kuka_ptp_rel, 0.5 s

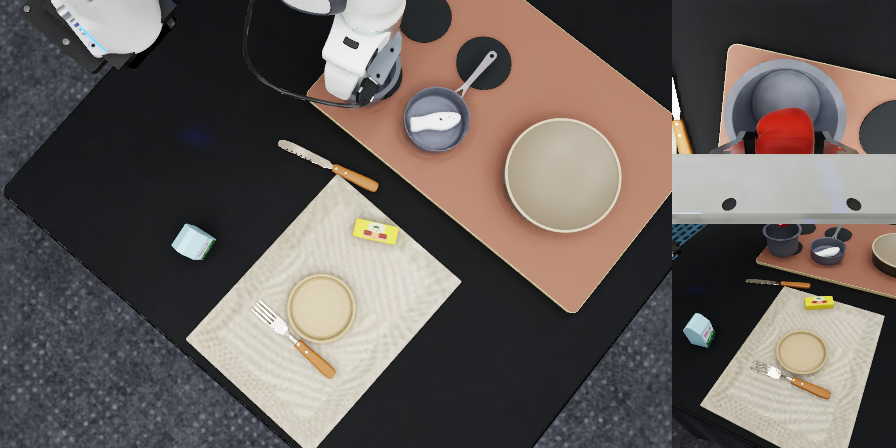R joints 25 8 -1 -142 0 149 57, 436 192 135, -1 -1 -100, -21 98 -1, 44. Camera 625 -98 880, -6 6 -100, 77 64 -1

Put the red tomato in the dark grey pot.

PTP_REL {A1 -0.16, A2 5.82, A3 0.20, A4 0.13, A5 0.19, A6 5.63, A7 -0.10}
GRIP(0.0)
